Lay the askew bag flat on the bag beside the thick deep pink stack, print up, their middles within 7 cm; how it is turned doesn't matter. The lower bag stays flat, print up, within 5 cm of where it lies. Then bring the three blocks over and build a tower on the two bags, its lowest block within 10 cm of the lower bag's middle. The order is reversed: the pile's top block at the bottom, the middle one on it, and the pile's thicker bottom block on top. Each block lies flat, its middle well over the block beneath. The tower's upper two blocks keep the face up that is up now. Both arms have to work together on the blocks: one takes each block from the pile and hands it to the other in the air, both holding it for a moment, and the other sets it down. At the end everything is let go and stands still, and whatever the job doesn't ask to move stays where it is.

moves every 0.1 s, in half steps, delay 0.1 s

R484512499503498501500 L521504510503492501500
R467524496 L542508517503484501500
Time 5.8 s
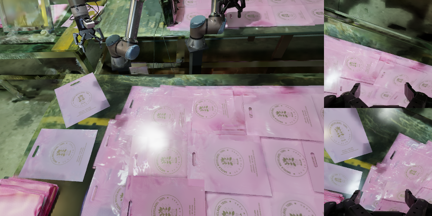C556 R390667461509588453598501520088 L583666500511588453598499522087

R430550495510494502493 L587518539508466503500
R399574490514492502493 L626524555511450504500
R368596488517488503487 L658532579514436506500
R346612488520486504487 L681534597515426508500
R332622486522484504487 L687538619514418511500
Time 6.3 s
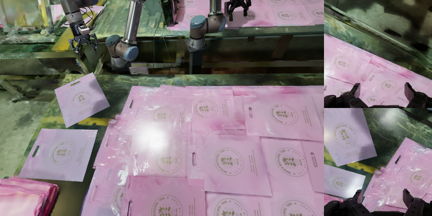C556 R379675460509590458597501524081 L597669506518590460592499540087

R323626486523484506487 L688540634514416511500
R319630488523484506487 L679540652513414513500
R319632488523484506488 L670540665513414513500
R318632489524484508487 L657540679513414516500
R317632487524484508488 L646540688511414517500
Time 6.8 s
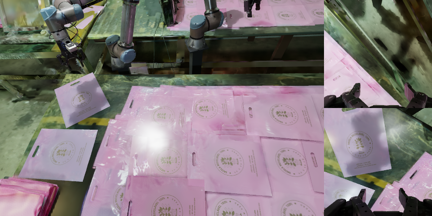C556 R350696457509595471595501532063 L627676529527594479563499578087

R317632487524484508487 L631540698509414518500
R316632485524484508488 L619540706507412519500
R316630485522484509487 L601540715505412518500
R316630485522484509488 L588540720505412518500
R316630485522484509493 L569538727503412519500
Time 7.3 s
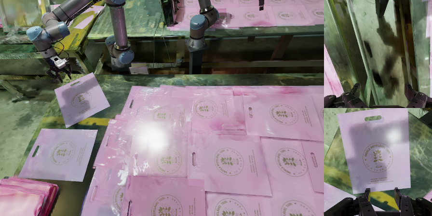C556 R323715455507598484592500540050 L646682559524597495522499598087

R316630485523484511494 L556538732501414520500
R317634487523484511500 L539538733498414519500
R318636486521484512500 L525538736496414520500
R340642489518486509500 L507538736494414519500
R362646489515488508500 L493538736494414519500
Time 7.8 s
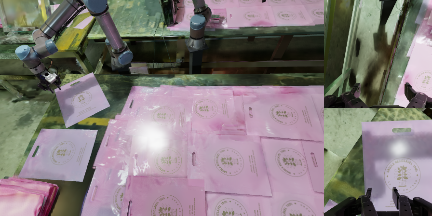C556 R298733453503600495588500547044 L653688590516599503482499598087

R402630491510492506500 L474538734491412518500
R433612496506496504500 L460538733491412518500
R461578497 L443538730488412517500
R478550500 L430536726488414515500
R489528501 L414536720487414513500
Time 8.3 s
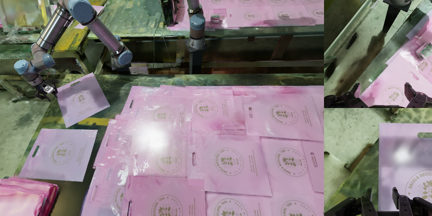C556 R284751452500600500586500551044 L649693625504600504440499580087

R496516500 L402536715486414512500
R498508501 L387536707483414511500
R498506501 L376536699482412509500
L362536688481412507500
L351536680480412505500
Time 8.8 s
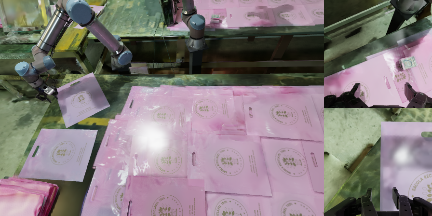C556 R283753452500600500586500551044 L634699657498600496411500546087

L337536669482412505500
L327536659481414503500
L326538643480416501500
L328542629482420500500
L354540602484434499500
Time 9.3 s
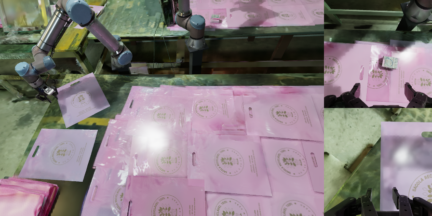C556 R283754452500600500586500550044 L608705685500599484400500498087

L381540580487446497500
L421528553492464497500
L454518532495478498500
L475512517497488499500
L488506508498494501500
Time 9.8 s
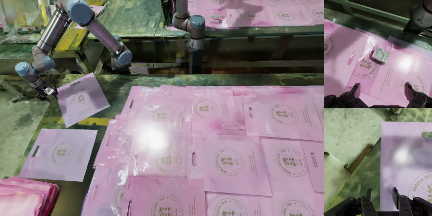C556 R283754452500600500586500550044 L594709694505598480403500477087

L495504503
hold
hold
hold
hold
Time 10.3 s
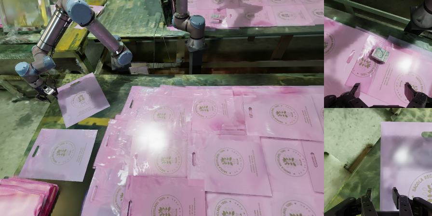C556 R283754452500600500586500550044 L593710695505598479403500475087

R502510495
R505524488
R510546479
R514570470
R513582473
R511590477
R508580485
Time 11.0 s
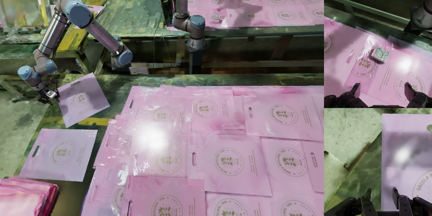C556 R284760449500600500586500550044 L593710695505598479403499475087

R506568490
R504548494500500500460
R503532496500500500460
R504520498500500500460
R504512498
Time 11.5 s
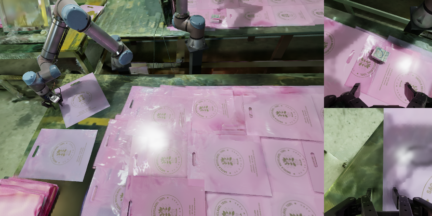C556 R285769447500600500586500550030 L593710695505598479403499475087

R502508499500500500470
R502506499500500500484
R503504501499500498492
R503504501499500498492
R503504501499500498492
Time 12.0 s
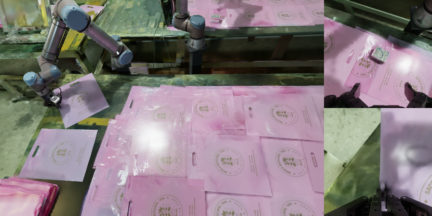C556 R285769447499600500586501550009 L593710695505598479403499475087

R503504501
R503504501
R503504501
R503504501
R503504501
R504486496 L496510493499490498500
R505470488 L494518483496480497500
R508436476502498499492 L487536466494460496500
R509404464500496500492 L481550454489446496500
R519390435500484500492 L478560444487432493500
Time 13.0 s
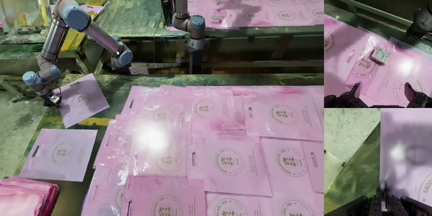C556 R286766446500600500586500551009 L592713692508597479406500465087

R530388413500474500492 L475568437485426492500
R547412385500456500492 L475572432487420491500
R559438363499444503492 L474574430486418489500
R568460350497430504492 L475576432487418488500
R573480342496420504492 L477578431487418488500
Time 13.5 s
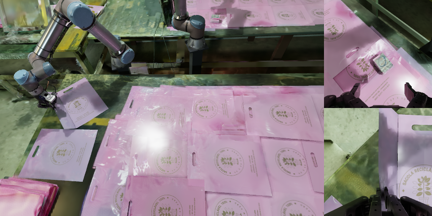C556 R290753432500600500577500564009 L589722683520595478424500434087

R574490340490414507492 L481580436488418486500
R575494337487410509492 L486584437490418485500
R576496334479412511492 L495588446492422484500
R578496333474414511492 L505592453493426486500
R577496332470426511492 L511582463495446489500
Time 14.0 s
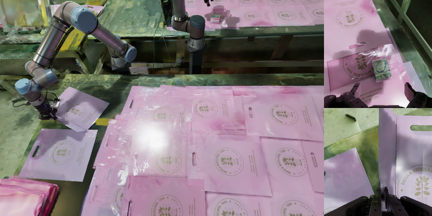C556 R301751408498600494542507590009 L587735674535592484458500409087

R577496332467434510492 L512572471496464493500
R570498328462452510492 L511550481498480496500
R563498327461464506492 L508532489499490498500
R545500323458478505492 L505518493
R528500320458488505492 L503510496
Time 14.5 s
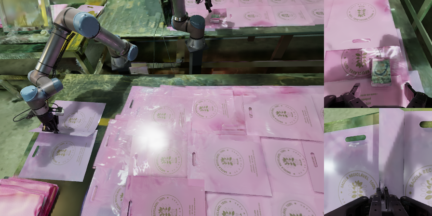C556 R312751383497597475512525596009 L588744670541591490476500403087

R512502319460494505492 L501506497
R501502318462496504492
R493510318463498503492
R490516319465498502492
R489532322470500502492
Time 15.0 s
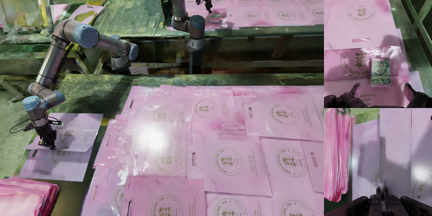C556 R314752353496589454507546588009 L588745670541591490477500403087

R488548329474500502492
R490560342480500501492
R491568357485500501492
R494562385489500501492
R494554409494500501492
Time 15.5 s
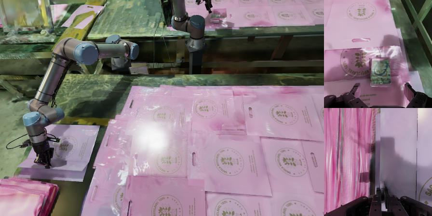C556 R312759331496583445507555583009 L588745670541591490477500403087

R496536439
R499524462
R499514480
R499506489
R500504496
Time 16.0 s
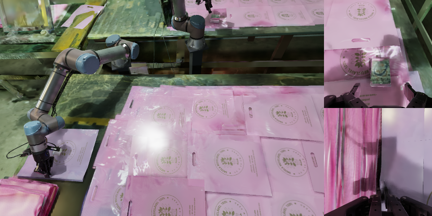C556 R311764322495582443507557582009 L588745670541591490477500403087

hold
hold
hold
hold
hold
R500498500500500500523 L504510500
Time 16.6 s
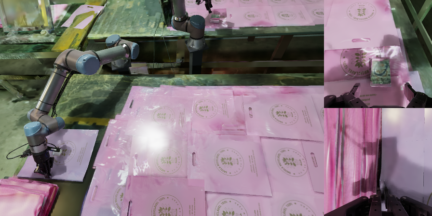C556 R311764322495582443507557582009 L588745670541591490477500403087

R500498500500500500523 L511520499
R500498500500500500523 L519540497
R500498500500500500523 L523558493
R500498500500500500513 L528568493
L530572492
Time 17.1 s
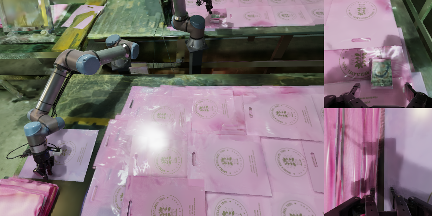C556 R311764322495582443507557582032 L590749670541591491477500403087

L525564492
L521554492
L514536493498500501460
L509524496498500501460
L504512496498500501460
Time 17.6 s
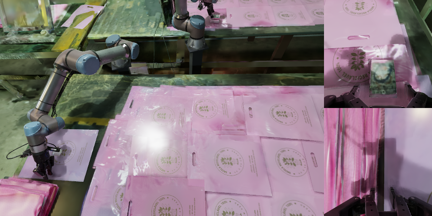C556 R311764322495582443507557582032 L594757669541591491477500403087

L501506497
L499504498500500500460
L499502498500500500460
L499502498500500500460
L499502498500500500460
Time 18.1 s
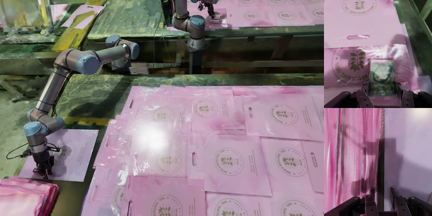C556 R311764322495582443507557582032 L594758669541591491477500403057

L499502498500500500460
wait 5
R500476500 L499478498
R501454502 L499456498
R520412512500496500500 L517410489498506501490
R539376523501490502500 L536370482500512500490
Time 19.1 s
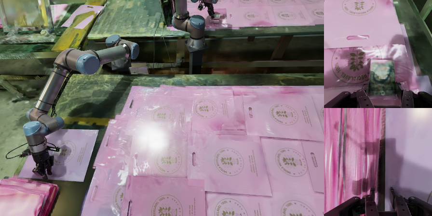C556 R311762322495582443507557582032 L594756669541591490477500403057

R583372550504472504500 L585382455500528500490
R624378574508456507500 L628402429500542500490
R658400595512440510513 L660438400500554500490
R680420609513428512513 L679464379500562500490
R694446620512422514523 L681482357500568500490
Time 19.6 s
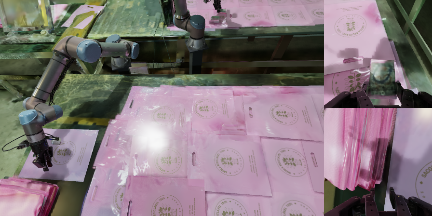C556 R324744329502583445492555583032 L608741661539591484462500407057

R703466624512418514523 L679492343500570500490
R707480627510416515520 L666496327500572500490
R708488628508414516519 L656498316500572500490
R708492628506414517520 L640498302500574500490
R708492628505414518518 L627498293500574500490
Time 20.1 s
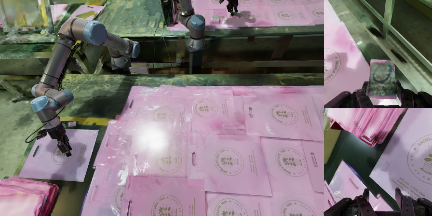C556 R357738349518587455450547572063 L636740635529591470429500430057

R708494628503414519520 L611500283500574500490
R708494628503414519519 L595500275500574500490
R708494628501414520515 L577500269500572500490
R706494629498414519515 L563500265499572498490
R706494629496414520506 L543500261499572498490
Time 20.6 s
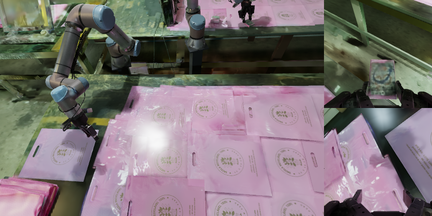C556 R385736366526590465421541546082 L651740606517591462409500458057

R704494630496414518505 L529500259499572498490
R704494630494414519500 L510500258500574500490
R704496630493414517500 L496500256500574500490
R704496630490414516500 L477500259500574500490
R704496630488414517500 L464498259500574500490
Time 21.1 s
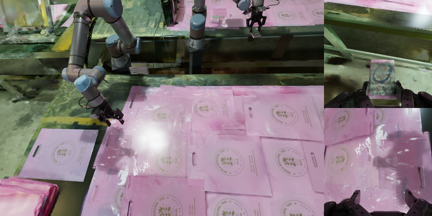C556 R419735386531592476405532501088 L655740566501591458400500498057

R703494628488414515500 L446498263500572500490
R703494628487414513500 L432498266500572500490
R703494628486414512500 L415500272500572500490
R703494628483414511500 L401500277500574500490
R703494628482414509500 L387500284500574500490
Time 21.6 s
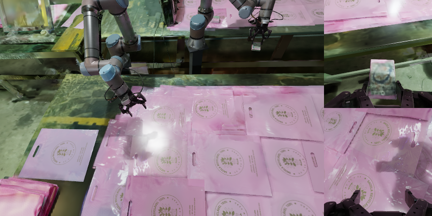C556 R447734403533593483411524462088 L647740534486591460405500532057

R704494630482416509500 L375500292500574500490
R703494628481416507500 L360500302500574500490
R703494628480416505500 L350500309500572500490
R703494628481414503500 L336500321498572501490
R703494628480414501500 L327500329498572501490
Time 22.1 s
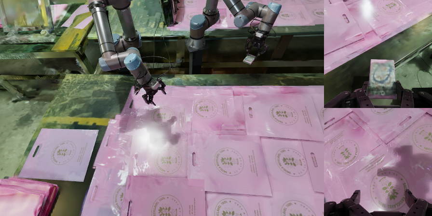C556 R478733422535593489436516425088 L628741503473591468424500565057

R705494628481414498500 L315500342498572501490
R705494628480414496500 L308498350500574500490
R705494628482414496500 L298498364500574500490
R705494628481414494500 L291498374500574500490
R696494623485424492500 L283500389500572500490
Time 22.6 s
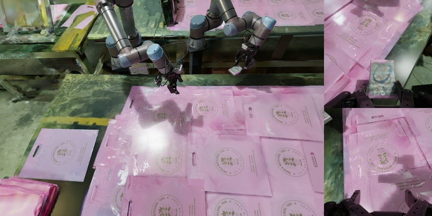C556 R512731442539592497480506402088 L598741477462591482457500590057

R689496618487434493500 L278500401500570500490
R657498598491452496500 L282500417500556500490
R628500581494468496500 L286500431500544500490
R586502555497482499500 L319500448500528500490
R551502535499490498500 L352500460500516500490
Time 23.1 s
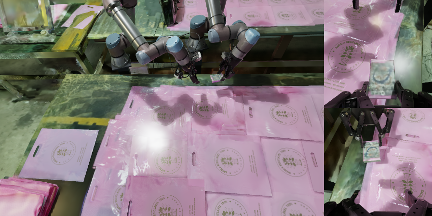C556 R536730457542591503507500400088 L566741464458591495487500599057

R527502518 L401498476500508500490
R513504509 L439498486
R506504504 L468500494
R504504503 L485500496
R501504502 L493500499
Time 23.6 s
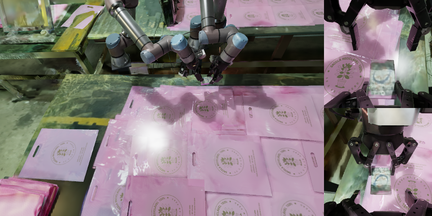C556 R540730460542590504510500400088 L554741461458591496490500599057

hold
hold
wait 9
R506512499
R511526499
R519550502
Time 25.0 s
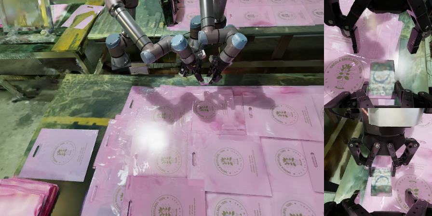C556 R540731460543590504510500400088 L553741461458591496490500599057

R524572504
R525572505
R522566504
R515548504501500502460
R511530504501500502460
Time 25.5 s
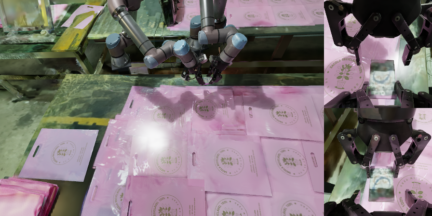C556 R543739460542590504509500400088 L553741461458591496490500599057

R506518504501500502460
R504508503
R503504501500500500460
R503500501500500500460
R503500501500500500460
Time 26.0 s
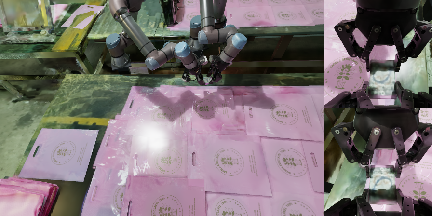C556 R543742460542591504509501400057 L553741461458591496490500599057

R502498499500500500460
R502498499500500500460
R500498500
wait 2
L500500500500502500530
L500500500500502500530
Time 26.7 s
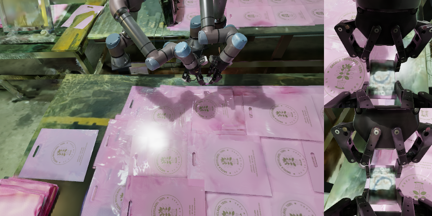C556 R543742460542591504509500400057 L553741461458591496490500599057

L500500500500502500530
L500498500500500500530
R483498497 L519488502500500500528
R464498496 L540476504500500500512
R424500487 L589464516500494500500
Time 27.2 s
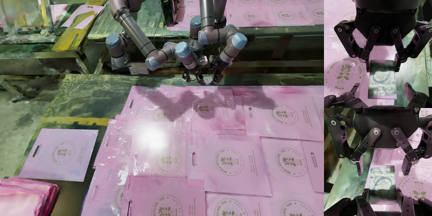C556 R543742460542591504509501400057 L554741461458591496490500600087

R391498479499504498490 L630454527500488500500
R356500463499512498490 L670462544500472500500
R333500448499522498490 L696472560500458500500
R317502435499532498490 L709484578500446500500
R311502427500540500490 L715494594500438500500
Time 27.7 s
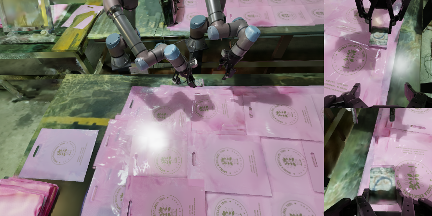C556 R523743455542591502503500400057 L577735466459591491478500598087

R308504422500544500490 L712500611500432500500
R307504418500548500490 L709504621500428500500
R306506416500548500490 L702504636500428500500
R304506417500548500490 L694506646500428500500
R304506417500548500490 L685506658500428500500
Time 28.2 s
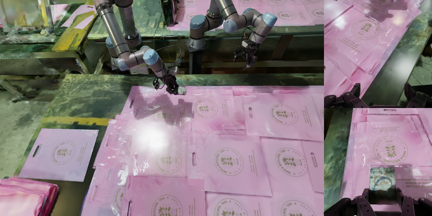C556 R495744442541591492480501402057 L608735484465591477445500584087

R303504415500548500490 L677506669500426500500
R303504415498550501490 L664506679500426500500
R303504415498550501490 L655506688500426500500
R304504417498550501490 L641506700500426500500
R304506417500550500490 L629506708500428500500
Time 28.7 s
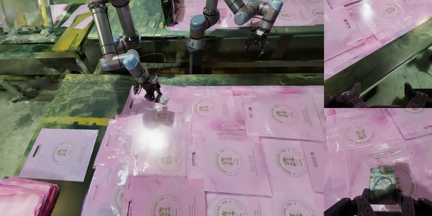C556 R465745429538591482456500410057 L634735509476591465418500557087

R304506417499548498490 L613506716500428500500
R304506417499548498490 L602506722500428500500
R303506415499548498490 L585506728500426500500
R303504415500548500490 L573506734500426500500
R303506415500550500490 L555506739500426500500
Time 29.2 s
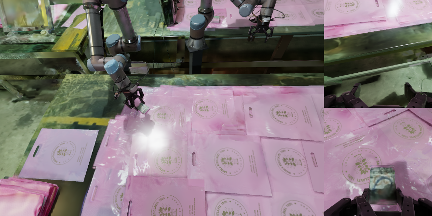C556 R439745418533591473437500423057 L649736538489591459403500526087

R303506415500550500490 L541506741500426500500
R302506414500550500490 L522506744500428500500
R303506415500550500490 L508506744500428500500
R303506415500548500490 L491506744500428500500
R303506415500548500490 L474506743500426500500
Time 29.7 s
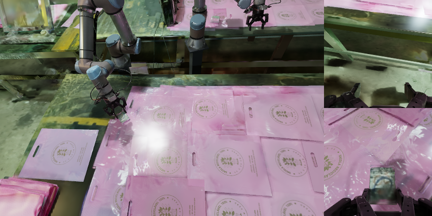C556 R407747404524591466418501443057 L655737578507591458401500485087

R300506414500548500490 L455506740500426500500
R300506414498550501490 L440506736501426502500
R300506414498550501490 L422506732501426502500
R300506414498550501490 L407508726501428502500
R301506416500550500490 L390508718500428500500
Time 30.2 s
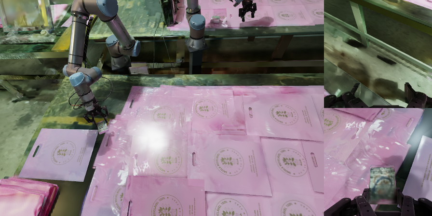C556 R381748392516591461407500464057 L649737610520591463412500452087

R301506416500548500490 L377508710500428500500
R301506416500548500490 L360508698500426500500
R301508416500548500490 L346506689500426500500
R301512416500548500490 L330506675500426500500
R304518417500546500490 L318506663500426500500
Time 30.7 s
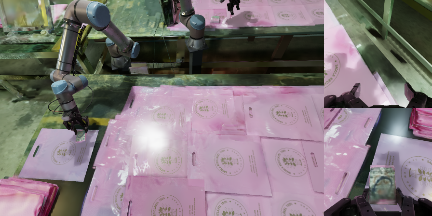C556 R351749379505591458401500488057 L631738642533591473436500423087

R316542423500538500490 L304508645500428500500
R327564428500528500490 L295508630500430500500
R356578440500518500490 L300524609500444500500
R382584452500510500490 L309540592500456500500
R411574466 L361558561500472500500
